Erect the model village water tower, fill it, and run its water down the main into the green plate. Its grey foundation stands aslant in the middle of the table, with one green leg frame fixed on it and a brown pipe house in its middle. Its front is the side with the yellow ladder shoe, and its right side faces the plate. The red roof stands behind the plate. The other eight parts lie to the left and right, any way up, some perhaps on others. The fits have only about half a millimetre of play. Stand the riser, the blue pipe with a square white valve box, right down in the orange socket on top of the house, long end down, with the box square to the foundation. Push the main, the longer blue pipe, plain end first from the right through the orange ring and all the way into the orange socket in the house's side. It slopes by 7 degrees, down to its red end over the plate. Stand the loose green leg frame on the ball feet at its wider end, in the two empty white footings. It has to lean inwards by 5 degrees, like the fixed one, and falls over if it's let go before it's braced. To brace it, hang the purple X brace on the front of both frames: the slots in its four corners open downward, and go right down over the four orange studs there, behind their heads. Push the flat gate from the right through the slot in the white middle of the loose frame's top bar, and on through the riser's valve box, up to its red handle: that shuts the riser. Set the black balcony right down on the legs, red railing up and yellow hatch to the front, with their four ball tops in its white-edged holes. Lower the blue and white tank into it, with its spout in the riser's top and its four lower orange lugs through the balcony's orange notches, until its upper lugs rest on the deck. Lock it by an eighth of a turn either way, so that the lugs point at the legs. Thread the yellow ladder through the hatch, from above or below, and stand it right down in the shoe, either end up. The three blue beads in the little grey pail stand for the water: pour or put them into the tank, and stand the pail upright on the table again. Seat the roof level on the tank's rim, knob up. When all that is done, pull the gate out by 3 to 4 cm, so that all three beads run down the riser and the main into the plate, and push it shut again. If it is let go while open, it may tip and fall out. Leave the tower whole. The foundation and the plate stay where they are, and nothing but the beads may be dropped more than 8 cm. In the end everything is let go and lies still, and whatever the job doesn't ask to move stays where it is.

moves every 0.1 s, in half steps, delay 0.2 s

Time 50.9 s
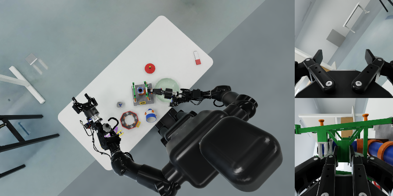C584 R499762287401499514499600499023e616730279 L393726276441500580454418466088e467704179

R498484500
R498488500
R500494500e501504492
Re501504492
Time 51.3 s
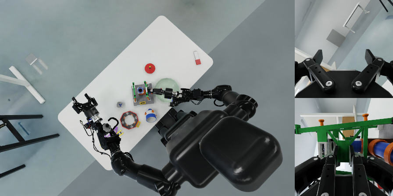C584 R499759287401498513498600499023e617730279 L393726276441500580454418466088e467704179

hold
hold
R498496498
hold
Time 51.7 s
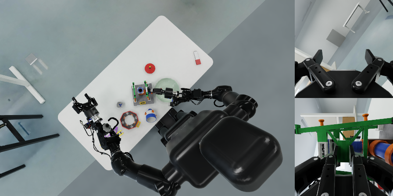C584 R499759287401498513498600499023e617730278 L393726276441500580454418466088e467704179

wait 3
R498500502
R498502504498502500490
R500506504
R502508502
R502510502
R502510500
R502510500
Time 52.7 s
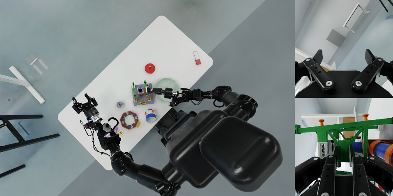C584 R498760287401498514497600498023e616730278 L393726276441500580454418466088e467704179

R502510500
R502510500
R500510500e499506486
R500508498e499506486
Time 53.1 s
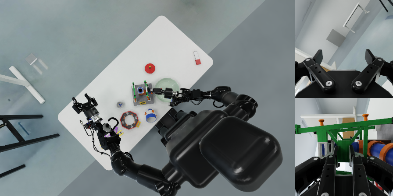C584 R499762287401498514498600498023e616731277 L393726276441500580454418466088e467704179

R502510500
R502512500
R502516500
R500500500500500500490
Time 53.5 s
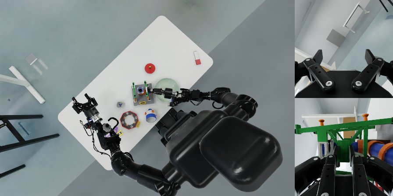C584 R499762287401496514496600498023e615731275 L393726276441500580454418466088e467704179

hold
hold
hold
hold
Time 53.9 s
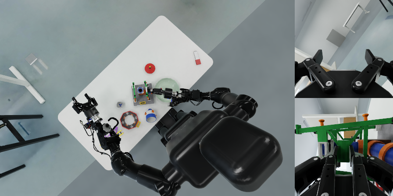C584 R498762287401496514496600498023e615731275 L393726276441500580454418466088e467704179

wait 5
R502502500
R502506500
R502508500
R500510502
R500512502
R500514502
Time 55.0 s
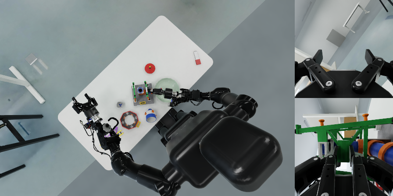C584 R499762287401495513495600498023e615732275 L393726276441500580454418466088e467704179

R500500500500500500490
hold
hold
hold
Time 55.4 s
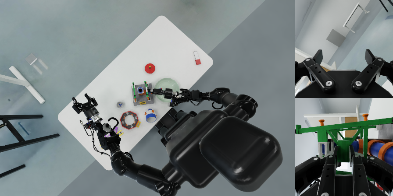C584 R499762287401495513494600498023e615732275 L393726276441500580454418466088e467704179

hold
R500500500
hold
hold
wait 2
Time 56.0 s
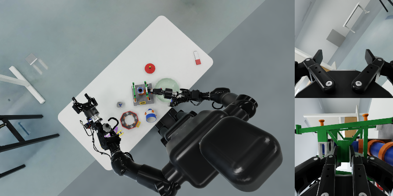C584 R499762287401495513494600498023e615732275 L393726276441500580454418466088e467704179

hold
R500498500
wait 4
R500492498
R500486498
R498488498
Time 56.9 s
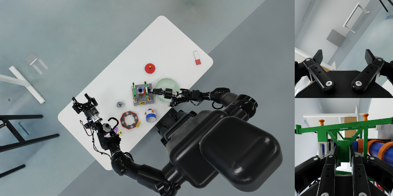C584 R499762287401495513495600499023e615732275 L393726276441500580454418466088e467704179

R498488500
R498486500
R498488500500498502490
R500496500
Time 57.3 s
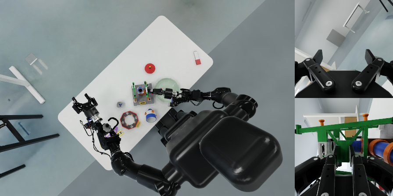C584 R499759287401495513495600499023e616731276 L393726276441500580454418466088e467704179

hold
hold
hold
hold
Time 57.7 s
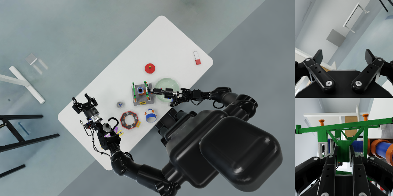C584 R499759287401495512494600499023e617731276 L393726276441500580454418466088e467704179

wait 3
R498500500502502496490
R496504500501502492490
R496504500501502490490
R496506500501504488490
R494504499501502488490
R496506496501502488490
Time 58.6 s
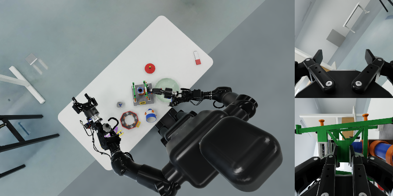C584 R498759287401500514500600499023e617731276 L393726276441500580454418466088e467704179

R498506500501502492490
R500506498
R500508500
R500508500
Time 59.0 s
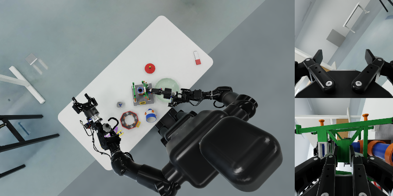C584 R497760287401506515506600499023e617731277 L393726276441500580454418466088e467704179

R498508496
R498508496
R498504496
hold
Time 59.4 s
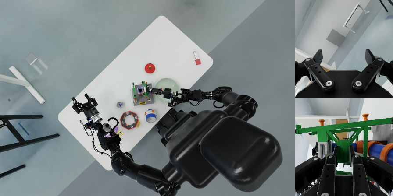C584 R497762287401506516506600499023e617731277 L393726276441500580454418466088e467704179

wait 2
R500504496
R500506496
R500504496500500500514
R500502498500500500509
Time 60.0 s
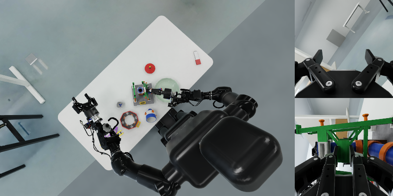C584 R497763287401507516507600499023e617731276 L393726276441500580454418466088e467704179

R500502498500500500507
hold
hold
hold
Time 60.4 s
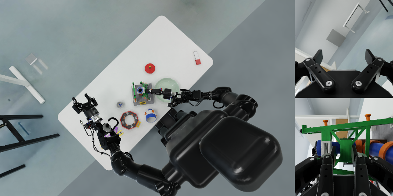C584 R497763287401506516506600500031e616731276 L393726276441500580454418466088e467704179

hold
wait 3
R500500500503502492500
R500500498504504483500
R500496496504504481500
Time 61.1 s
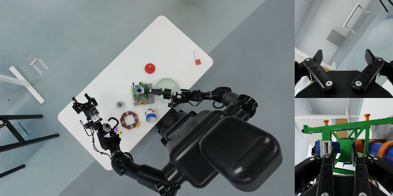C584 R497764287402509516509600500031e617731277 L393726276441500580454418466088e467704179

R500496496502504482500
R500494496502506482500
R500492496504506481500
R496494496503502490500
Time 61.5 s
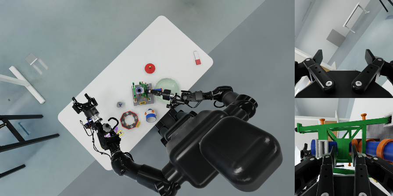C584 R497764286405523521524597502031e617730278 L393726276441500580454418466088e467704179

R490496501
R490502505
R490502503
R492500503
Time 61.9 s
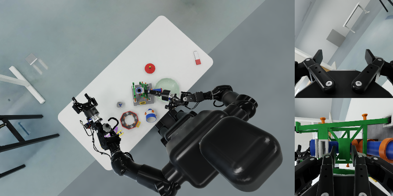C584 R496764286406527522528596503031e616730279 L393726276441500580454418466088e467704179

R494498501
R494498501e491496513
R494498503e491494515
R496498502502500502468
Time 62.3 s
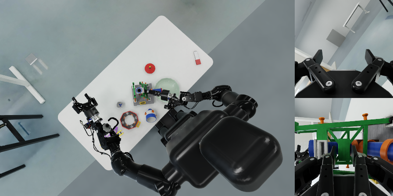C584 R495764286406527522528596502031e615730279 L393726276441500580454418466088e467704179

R498498502500500502468
R498496500500500500474
R498496498500498500475
R498496498500498502475
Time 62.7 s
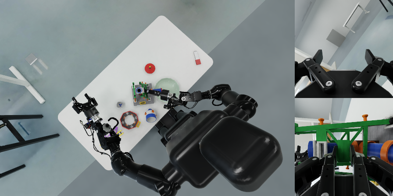C584 R495764286406527522528596503025e614730280 L393726276441500580454418466088e467704179

R500496498500500502475
hold
hold
hold
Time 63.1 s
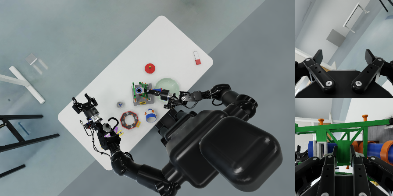C584 R495764286406527522528596503024e614730280 L393726276441500580454418466088e467704179

hold
R502498500498500504490
R506498499499500508490
R508498501497500512490
R510498501497500514490
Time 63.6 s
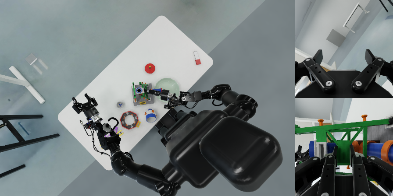C584 R495764286406525522526596503024e614730280 L393726276441500580454418466088e467704179

R510500501497500514490
R510500501497500514490
R510502503497500512490
R510502501497500510490
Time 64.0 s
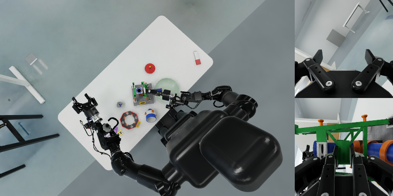C584 R497763287403514522515599502024e616730277 L393726276441500580454418466088e467704179

R508504501499500508490
R508506501499500506490
R506506503
R504506504e501498508
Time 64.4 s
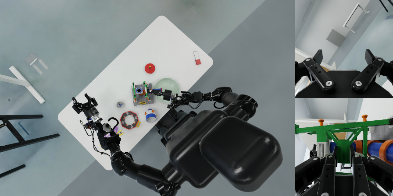C584 R498762286403508521508600501023e617731276 L393726276441500580454418466088e467704179

R504506502
R504508502
R502506502
R502506502
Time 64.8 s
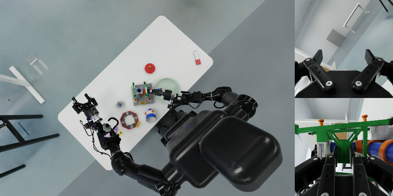C584 R498762286403507521507600500023e617731277 L393726276441500580454418466088e467704179

R502506502
R502506502
R502506502
R502504504
R502502502
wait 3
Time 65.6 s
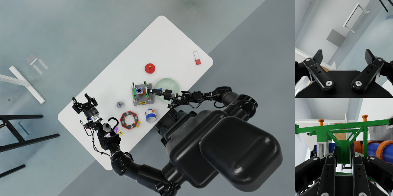C584 R498763287403508521508600500023e617731277 L393726276441500580454418466088e467704179

R502500502500500504490
R502500502499500506490
hold
hold
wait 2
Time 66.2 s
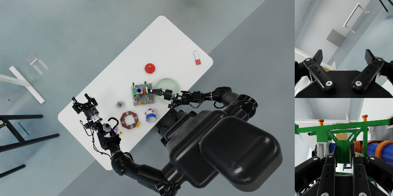C584 R499763287402506521506600500023e617731276 L393726276441500580454418466088e467704179

hold
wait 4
L504500500496504504460
L508500499491510509460
L518502496482518518460
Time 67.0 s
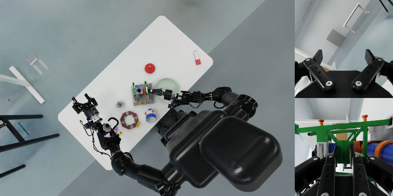C584 R499763287402506521506600500023e617731276 L394726276441500581454417467077e466704178

L524502496476524524463
L531514485467532531475
L536524474459536536488
L538542454450540543500
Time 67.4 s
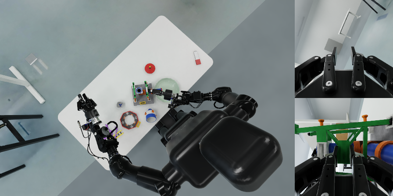C584 R499763287402506521506600500023e617731276 L400728276456507590465407490022e464700174

L542552441444546546500
L543554429442548546500
L543548425442548546500
L545544429446550546500
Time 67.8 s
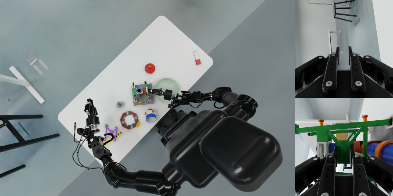C584 R499763287402506521506600500023e617731276 L410740265481533592500406534021e460692167

L546542433448554545500
L548548435450556543500
L548552435450558541500
L549558429449562535500
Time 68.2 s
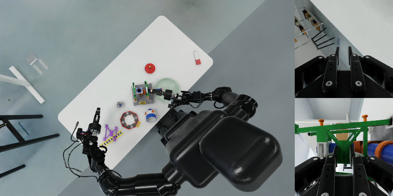C584 R499763287402506521506600500023e617731276 L419751252497561579540428557021e458683163

L549560425449564533500
L546562419453566531500
L548560415454568527500
L539552412456566521500
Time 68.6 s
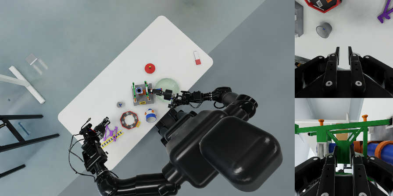C584 R499763287402506521506600500023e617731276 L429764235507587549580466549021e457677165

L536544416459566516500
L525532425465558514500
L517526434469550511500
L510526457479534508500
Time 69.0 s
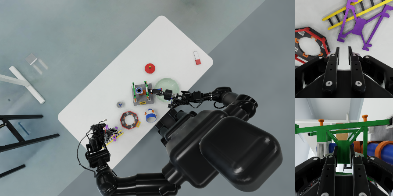C584 R499763287402506521506600500023e617731276 L437776214508599511599491508021e457674169

L507532473486524503500
L507530487494512501500e501506528
L505526493e500506522
L498510504
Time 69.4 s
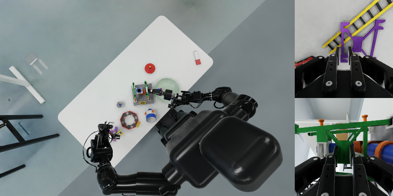C584 R499763287402506521506600500023e617731276 L438781207505600500599495491021e457674172

L498504504
hold
hold
hold
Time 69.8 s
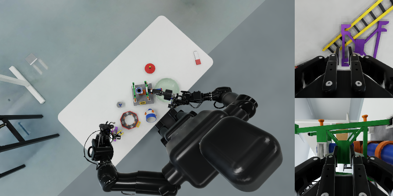C584 R499763287402506521506600500023e617731276 L438783207505600499599495491021e457674175

hold
L502508504
L502514504
L504514504
L502514502
L502514502
L502510502
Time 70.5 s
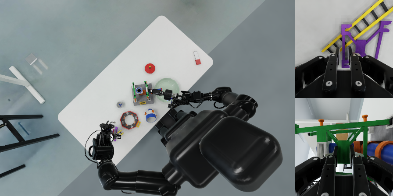C584 R499763287402506521506600500023e617731276 L439786207505600499599495491021e457676176

L502510502e502502516
L500510502e502502516
L496504502500502500479
L499500506500500500479
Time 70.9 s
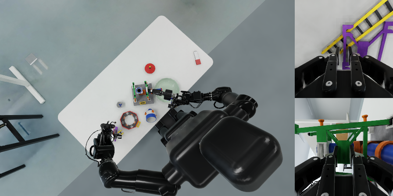C584 R499763287402506521506600500023e617731276 L439789207506600499599494491021e457677177

L500500500500500500490
L500498500500500500495
L500498500500500500495
L500500500500500500495
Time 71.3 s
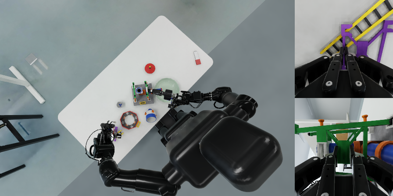C584 R499763287402506521506600500023e617731276 L439789208506600499599494491006e457677178

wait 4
L500488500
L500476500
L503454506508496499495
L507440511514492497495
L525426530531482491495
L543420546545474485495
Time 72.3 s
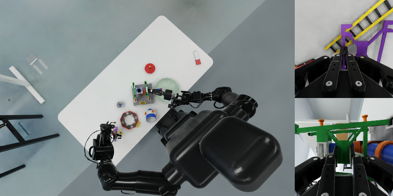C584 R499763287402506521506600500023e617731276 L441781208508600503599493492006e457672172

L560412552550468479495
L568408556552464473495
L576406557551460467495
L580412552548458461495
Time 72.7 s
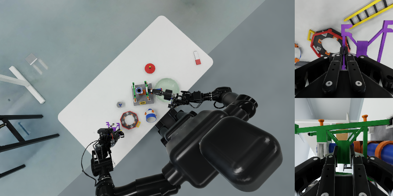C584 R499763287402506521506600500023e617731276 L453764221518590540597477508006e459665156

L574414559550452461495
L566418562553446463495
L567436568548444459495
L570454573546444455495
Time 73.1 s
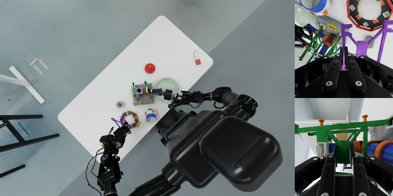C584 R499763287402506521506600500023e617731276 L468745235518562577581446524006e463665145

L580478580541452444495
L588496580540460434495
L580508572535466432495
L571516563529470433495
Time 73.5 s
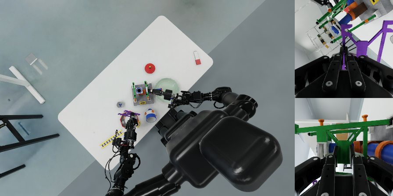C584 R499763287402506521506600500023e617731276 L480737251501529596544414526006e462676149

L548520556522472443495
L535522553517476452495e548618515
L519522550509486473495e543588510
L509528545503494488495
